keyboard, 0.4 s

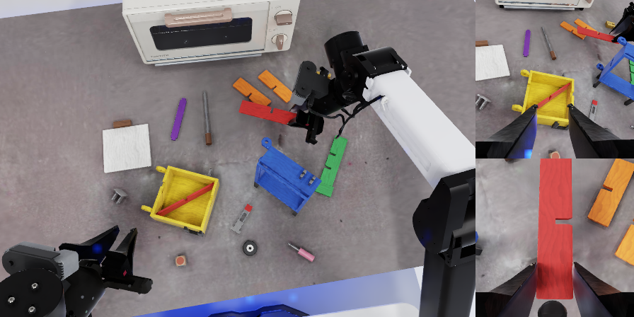R 119 689 348, -51 86 7, 26 8 96, 31. L -171 531 74, 28 59 76, 96 -23 -17, 27. Camera 764, 0 94 34, 100 0 0

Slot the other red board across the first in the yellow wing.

R> a38 r85 s39 k16 e13 j9 x12 L> d46 r16 w76 k17 q10 l16
